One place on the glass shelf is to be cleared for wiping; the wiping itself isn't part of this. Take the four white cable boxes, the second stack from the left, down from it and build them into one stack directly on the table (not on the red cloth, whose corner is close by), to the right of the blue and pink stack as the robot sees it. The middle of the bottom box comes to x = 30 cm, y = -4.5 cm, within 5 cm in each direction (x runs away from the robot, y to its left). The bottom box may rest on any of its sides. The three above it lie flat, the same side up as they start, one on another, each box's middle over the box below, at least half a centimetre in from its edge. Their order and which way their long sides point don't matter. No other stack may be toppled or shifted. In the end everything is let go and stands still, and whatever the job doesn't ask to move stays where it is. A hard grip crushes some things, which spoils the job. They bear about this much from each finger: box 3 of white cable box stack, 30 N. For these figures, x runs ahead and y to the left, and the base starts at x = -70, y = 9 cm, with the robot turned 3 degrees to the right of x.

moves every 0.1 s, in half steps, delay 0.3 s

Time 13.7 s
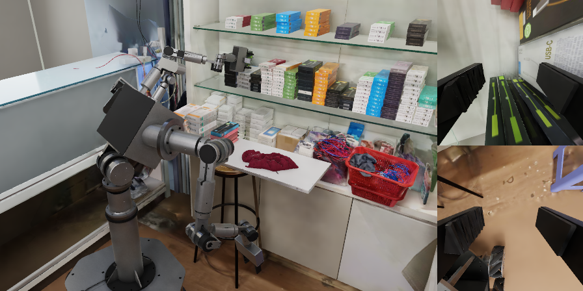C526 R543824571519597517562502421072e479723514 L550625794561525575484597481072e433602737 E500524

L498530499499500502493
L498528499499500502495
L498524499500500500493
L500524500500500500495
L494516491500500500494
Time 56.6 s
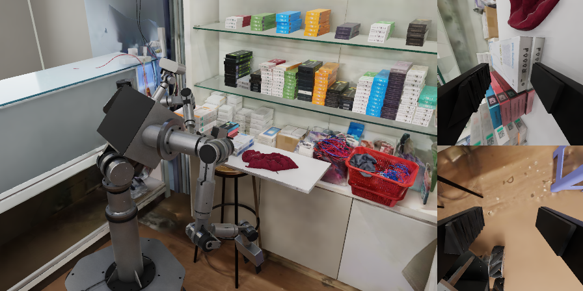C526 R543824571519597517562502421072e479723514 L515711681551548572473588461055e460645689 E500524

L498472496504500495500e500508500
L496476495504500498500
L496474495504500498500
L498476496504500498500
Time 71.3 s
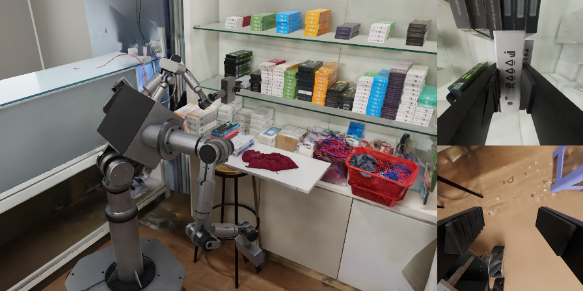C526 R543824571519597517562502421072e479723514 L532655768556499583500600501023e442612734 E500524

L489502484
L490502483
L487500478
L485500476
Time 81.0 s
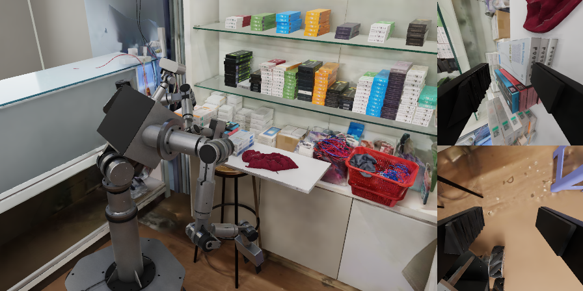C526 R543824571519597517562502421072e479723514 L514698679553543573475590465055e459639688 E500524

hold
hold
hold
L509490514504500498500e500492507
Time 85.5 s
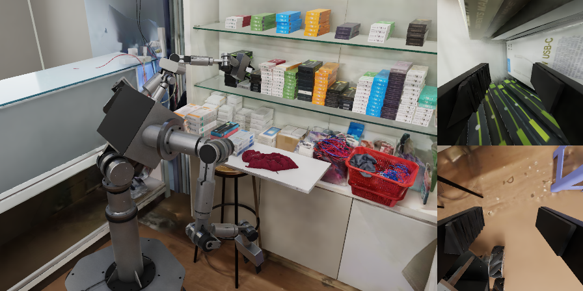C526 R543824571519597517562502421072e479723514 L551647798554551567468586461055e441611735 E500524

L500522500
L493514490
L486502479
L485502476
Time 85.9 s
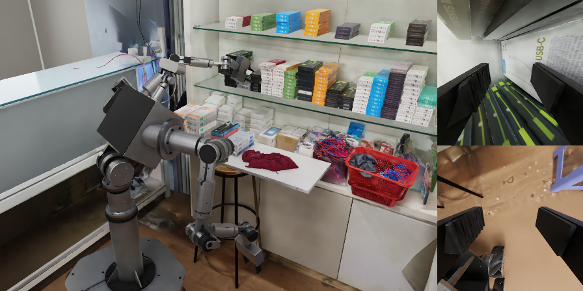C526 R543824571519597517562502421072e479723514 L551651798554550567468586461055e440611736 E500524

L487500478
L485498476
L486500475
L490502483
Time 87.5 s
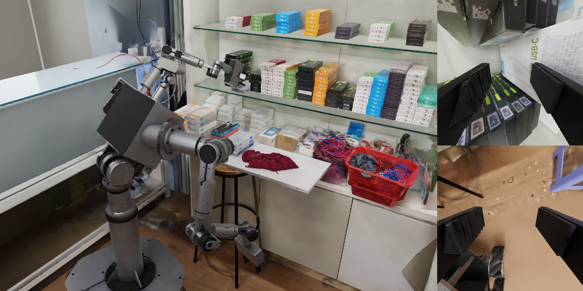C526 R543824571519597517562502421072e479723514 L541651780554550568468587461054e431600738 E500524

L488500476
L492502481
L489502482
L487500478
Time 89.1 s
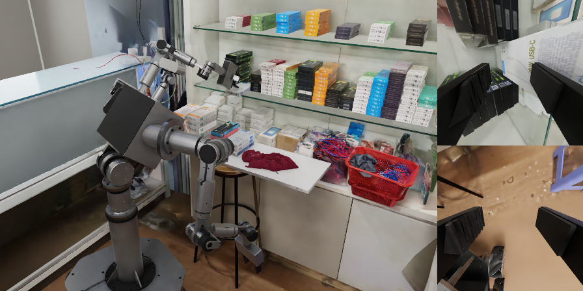C526 R543824571519597517562502421072e479723514 L530650764554551567468586461054e425593735 E500524

L484498478510498493500
L485498476509500494500
L492498487505500496500
L492498487505498496500
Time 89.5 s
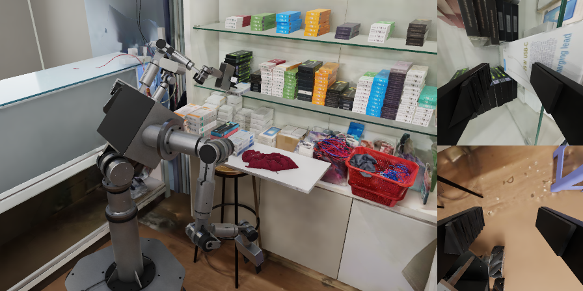C526 R543824571519597517562502421072e479723514 L527649759555542572474591466054e425591732 E500524

L489496482508498496500
L490498480508500496500
L490498483506500495500e508506499
L491498486506498495500e509508502
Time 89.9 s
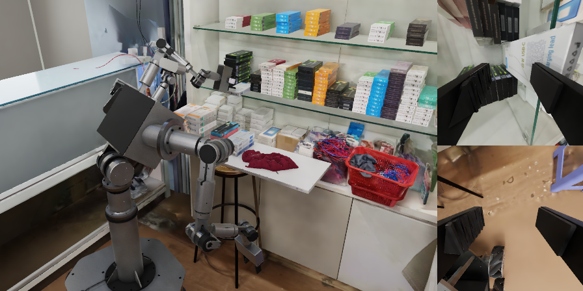C526 R543824571519597517562502421072e479723514 L524648756556537575478593471054e426590730 E500524

L491500486505498496500
L492502487505500496500
L494500488505500496500
L494500491
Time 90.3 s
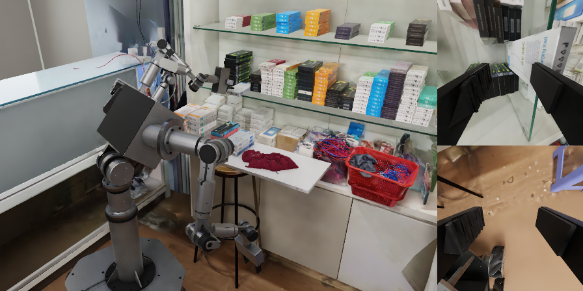C526 R543824571519597517562502421072e479723514 L522647753556530577482595476054e428591728 E500524

L494498491502500497500
L496498495e507510508
L493492490e502506507
L489488482
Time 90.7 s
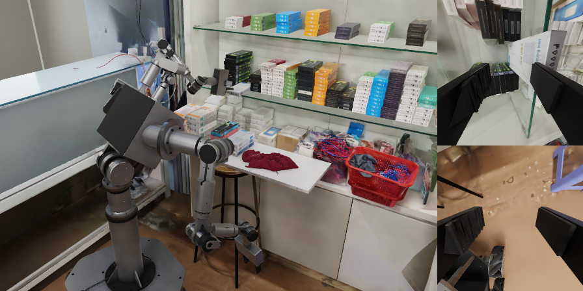C526 R543824571519597517562502421072e479723514 L521647750557527578484596479054e429591727 E500524

L490484480
L494488488
L498496496
Le505508506
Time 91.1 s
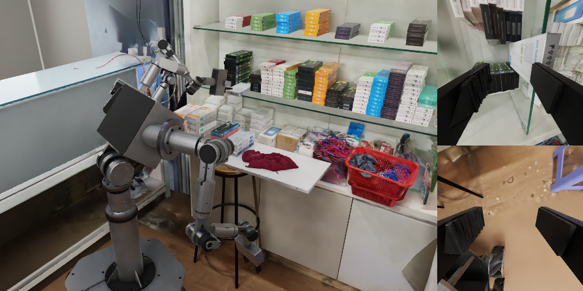C526 R543824571519597517562502421072e479723514 L519646748557526578485597479054e429591727 E500524

Le505508506
hold
hold
hold
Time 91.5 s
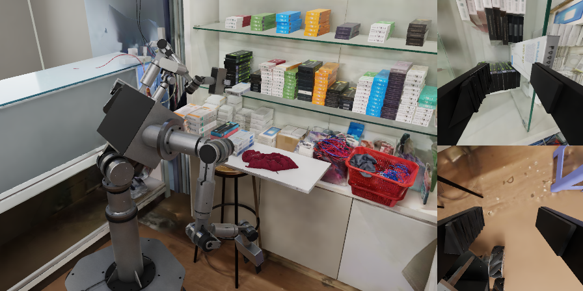C526 R543824571519597517562502421072e479723514 L518644746557525578485597480054e428590727 E500524

L500512500505498496500
L500522500509498494500
L501528498509498494500
L501528498509498494500
L501522498507498498500e526528502
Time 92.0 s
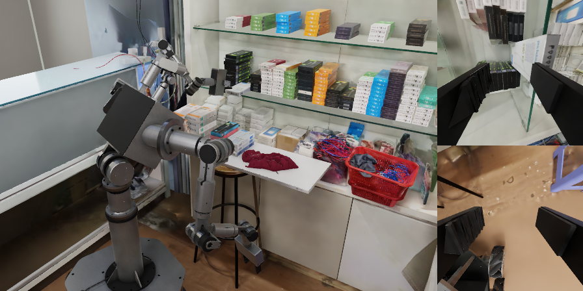C526 R543824571519597517562502421072e479723514 L518646747557523579487597481054e430592726 E500524

L500522500508498496500e526532505
L501528498509498494500
L501530498508498496500
L501528498509498494500
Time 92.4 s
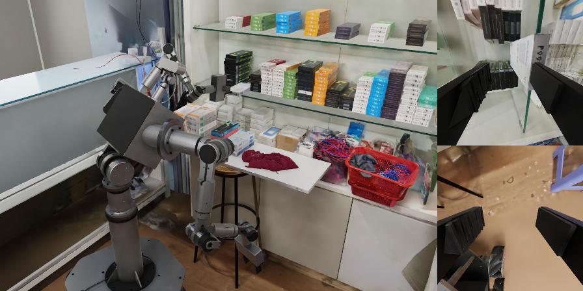C526 R543824571519597517562502421072e479723514 L518651746556515581491599488054e436597724 E500524

L500520500508498496500
L500522500508500496500e521534506
L502522501509500494500e523540510
L502524501508500496500
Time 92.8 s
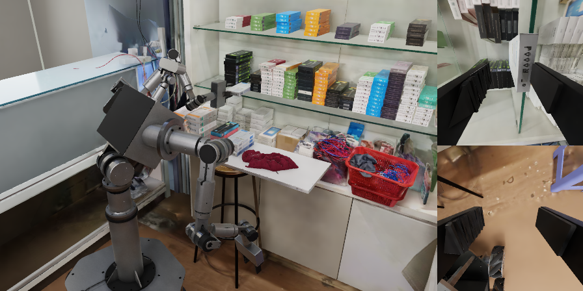C526 R543824571519597517562502421072e479723514 L518657746555508583495600494054e442603722 E500524

L500516503
L505510506
L507506510
L506502509e500514517
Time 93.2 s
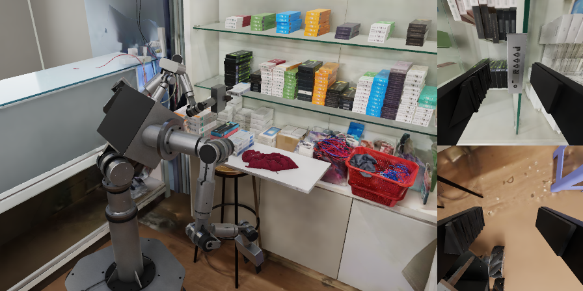C526 R543824571519597517562502421072e479723514 L519661746555501583499600500054e446609722 E500524

L506500509e500514520
L506502509
L506500509
L506498509
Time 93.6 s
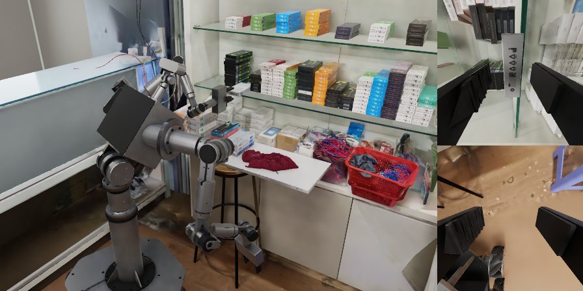C526 R543824571519597517562502421072e479723514 L520662748556500583500600501054e447611724 E500524

L504498508
L504500508e498512516
L504500508e500514517
L502502507
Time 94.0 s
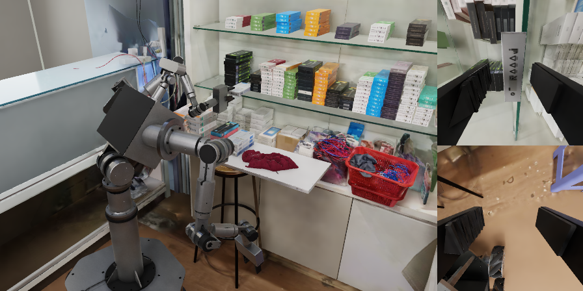C526 R543824571519597517562502421072e479723514 L521662750556500583500600500054e447612726 E500524

L502500504
L502498504
L502498504
L502500504
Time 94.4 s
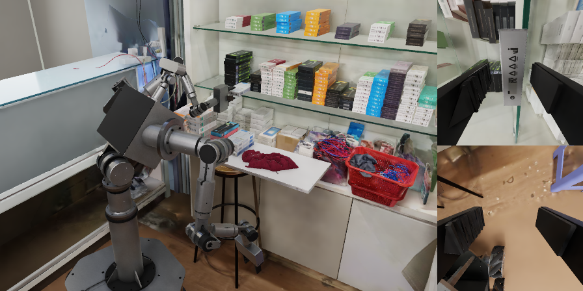C526 R543824571519597517562502421072e479723514 L522662751555500583500600500054e446614728 E500524

L502500504e499514514
L502498504e500516517
L502500504
L502500504
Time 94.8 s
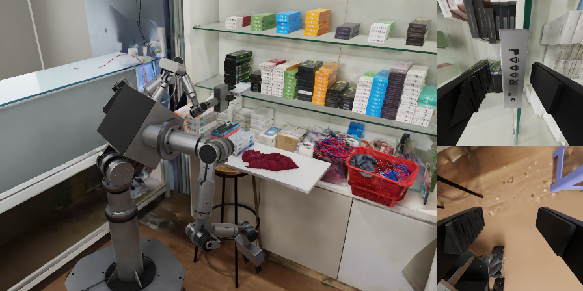C526 R543824571519597517562502421072e479723514 L523662752556500583500600501054e446614728 E500524

L502500504
hold
L502498504501500498495
L502498504501500498495
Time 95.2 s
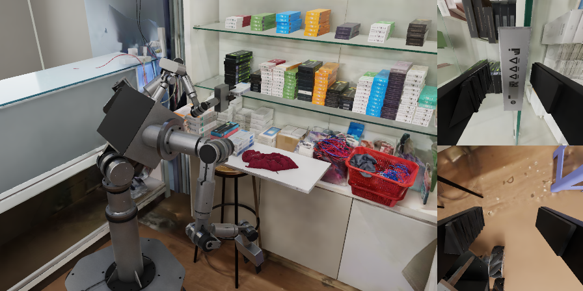C526 R543824571519597517562502421072e479723514 L523661753555500583500600500054e446616730 E500524

L502500504500500500493e498512513
L502500501500500500493e498512513
L500502500498500499493
L500500500500500500493
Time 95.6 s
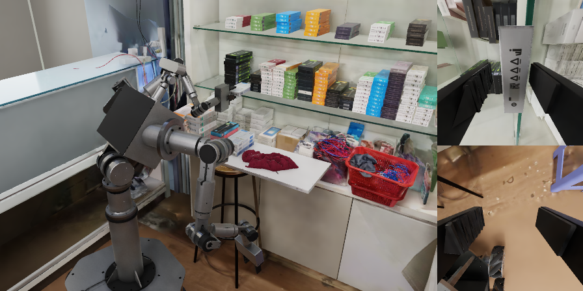C526 R543824571519597517562502421072e479723514 L524661754556499583500600501049e446616731 E500524

L499498502500500500493
L500498500500500500493
L500500500500500500493
L500500500500500500493
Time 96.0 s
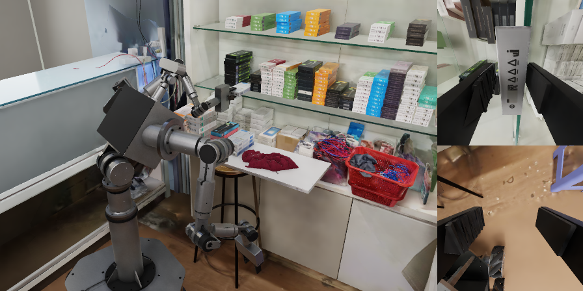C526 R543824571519597517562502421072e479723514 L524662754556499583500600500039e446617732 E500524

L500498500500500500493
L500498500500500500493
L500500500500500500493
L500500500500500500493
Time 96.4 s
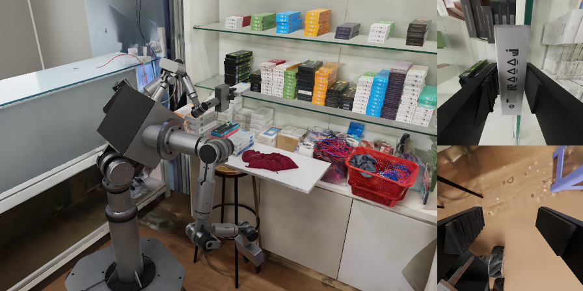C526 R543824571519597517562502421072e479723514 L524662754556499583500600501029e446617732 E500524

L500498500500500500493
L500500500500500500493
L500500500500500500495
L500498500500500500506
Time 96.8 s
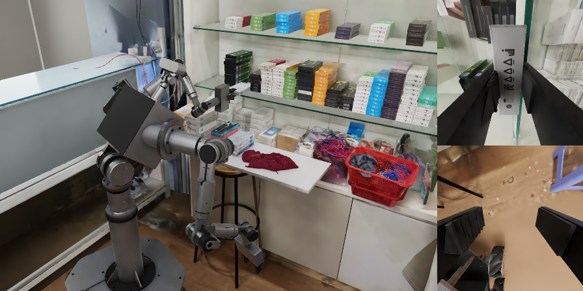C526 R543824571519597517562502421072e479723514 L524662754556499583500600500024e446617732 E500524

L497498488
L494498478
L491498476
L486498475
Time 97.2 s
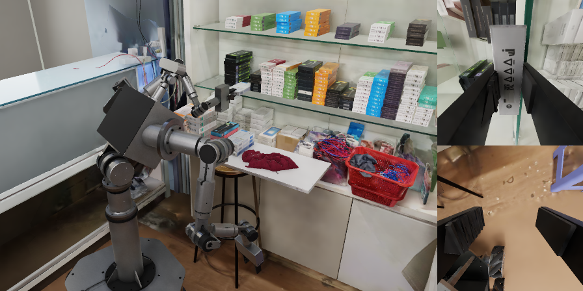C526 R543824571519597517562502421072e479723514 L524662754556499583500600501023e446617732 E500524

L485500476
L487500478e502512504
L485500476e504514505
L485502476
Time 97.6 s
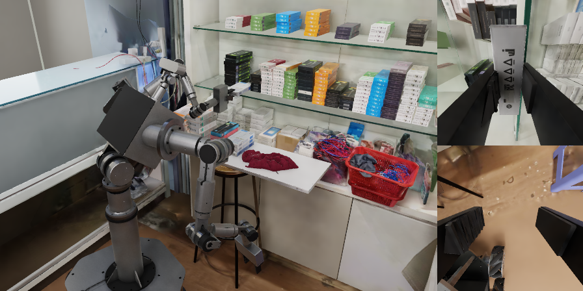C526 R543824571519597517562502421072e479723514 L521661749555499583500600501023e447617730 E500524

L492500484
L492500484
L487500480
L485500476e505516504
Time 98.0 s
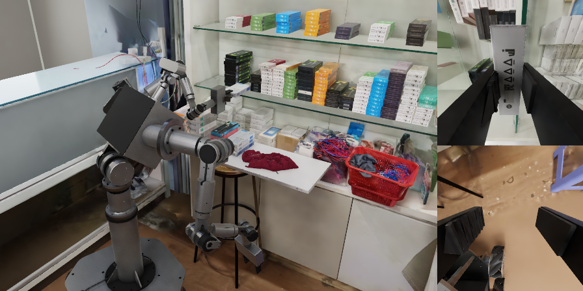C526 R543824571519597517562502421072e479723514 L518661744555499583500600501023e448619730 E500524

L485500476e505518504
L487504478
L485500476
L492500484
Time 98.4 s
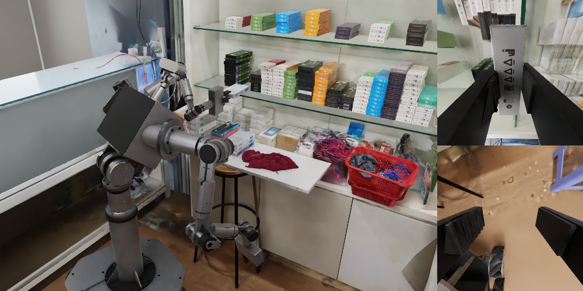C526 R543824571519597517562502421072e479723514 L515661740555499583500600501023e449621729 E500524

L495500484
L490498477e506520499
L490498473e508524499
L492502474
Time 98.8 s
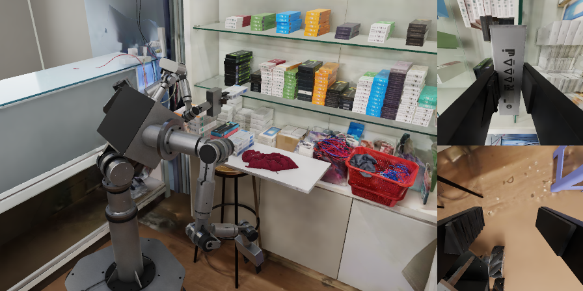C526 R543824571519597517562502421072e479723514 L513661736556499583500600501023e450622727 E500524

L490500473
L493500482
L493500482
L491498476e508520493
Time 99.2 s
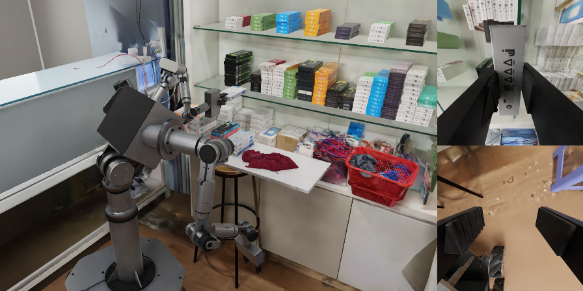C526 R543824571519597517562502421072e479723514 L510661730556499583500600501023e451625726 E500524

L492498474e509524494
L492502477
L493500480
L493498482
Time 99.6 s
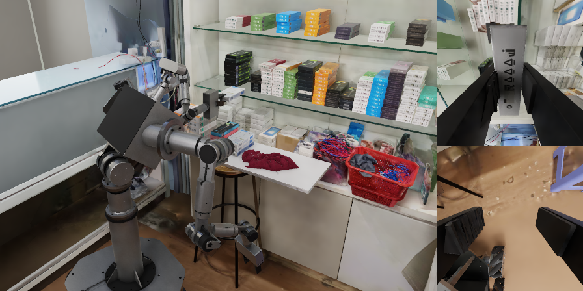C526 R543824571519597517562502421072e479723514 L508661726555499583500600501024e453627723 E500524

L495500486
L498494483e504514498
L498486479e504512495
L497486478
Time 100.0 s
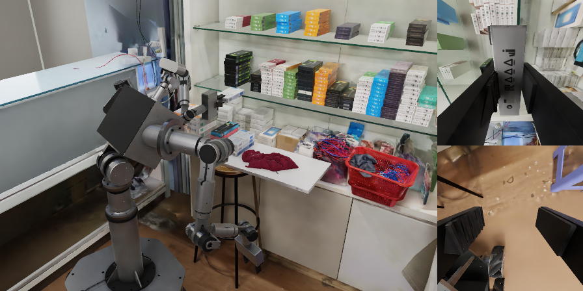C526 R543824571519597517562502421072e479723514 L507661722556499583500600501024e454629721 E500524

L497484478
L498484476
L497486480
L499494492e501508498
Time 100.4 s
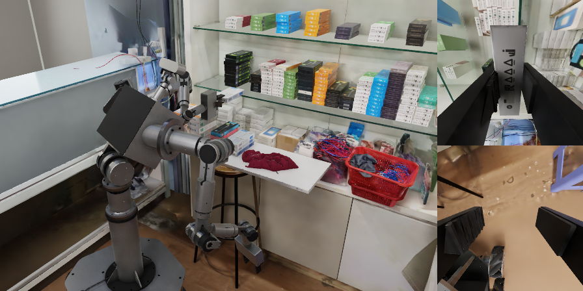C526 R543824571519597517562502421072e479723514 L506659718556500583500600500024e455631719 E500524

Le501510506
hold
hold
hold
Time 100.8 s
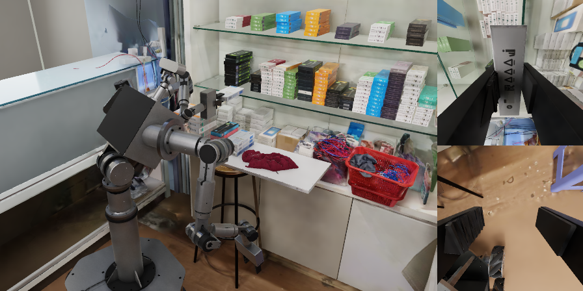C526 R543824571519597517562502421072e479723514 L506656714556500583500600500024e456631716 E500524

L506508492e502500491
L522534474501500506500e511506466
L536564452500500510500e516516435
L543584435500500510500e519524407
L546594425500500507500e515530389
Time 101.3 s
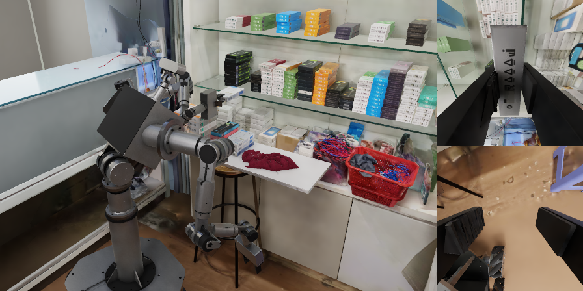C526 R543824571519597517562502421072e479723514 L507658713555500583499600501024e456632714 E500524

L541594418498502503500e506534382
L535584416494502498500e496534385
L529568422492502497500e488532399
L519548434492504497500e486524422
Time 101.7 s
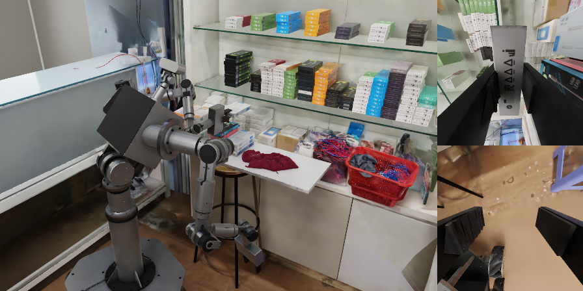C526 R543824571519597517562502421072e479723514 L517677699555505583493600499024e459637695 E500524

L510526460495504496500e489514454
L504508485e496506482
hold
hold
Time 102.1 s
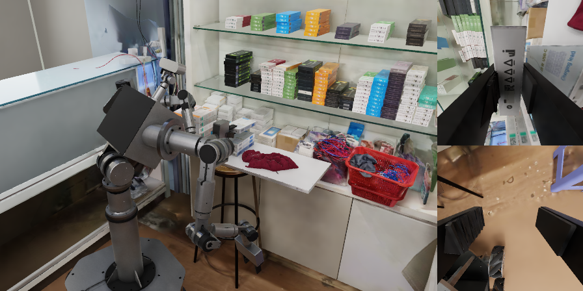C526 R543824571519597517562502421072e479723514 L522691684557509581494600494024e458643676 E500524

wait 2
L500518510497500500500e500498500
L495552534492500504500e502494507
L491556538492500507500e503494510
L494522521e500498503
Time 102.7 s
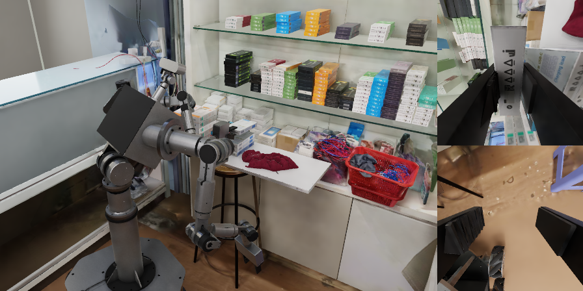C526 R543824571519597517562502421072e479723514 L522693683558509581494600493024e457643674 E500524

L499502504
hold
hold
hold
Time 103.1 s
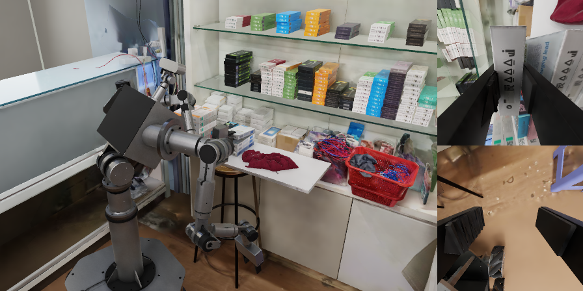C526 R543824571519597517562502421072e479723514 L521701688557515581491599488024e458643675 E500524

L500504500
L500508500
L502504501490500507531e507504538
L500500503478500516531e511488563
L499500504472498517509
L500496503472498517500
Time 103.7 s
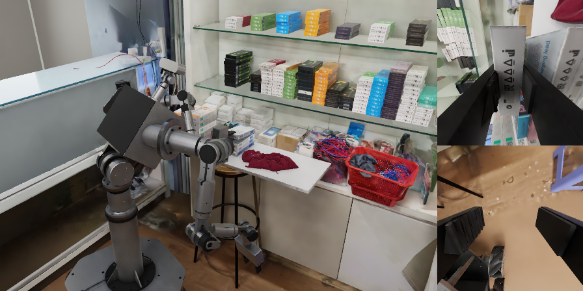C526 R543824571519597517562502421072e479723514 L521702689557516581490599487034e458642677 E500524

L502496501474500518500
L502494501475500516500
L493494492486500509500e501496528
L486496482e500512503
